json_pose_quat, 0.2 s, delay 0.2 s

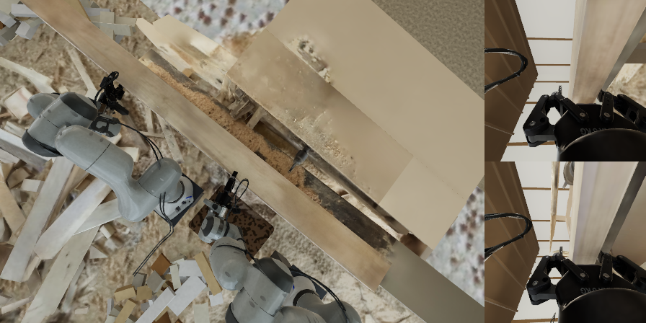R 245 209 46, 97 23 -3, -3 -1 -100, 76. L 251 1014 46, 94 33 -2, -2 -2 -100, 76. Camera 196 127 1094, 11 9 -99, 63 -78 0
{"right": {"position": [0.245, 0.209, 0.046], "rotation": [0.545, -0.566, 0.444, -0.431], "gripper": 0.076}, "left": {"position": [0.251, 1.014, 0.046], "rotation": [0.568, -0.587, 0.409, -0.406], "gripper": 0.076}}

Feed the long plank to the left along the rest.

{"right": {"position": [0.247, 0.226, 0.062], "rotation": [0.562, -0.568, 0.426, -0.425], "gripper": 0.075}, "left": {"position": [0.251, 1.030, 0.059], "rotation": [0.577, -0.580, 0.404, -0.409], "gripper": 0.075}}
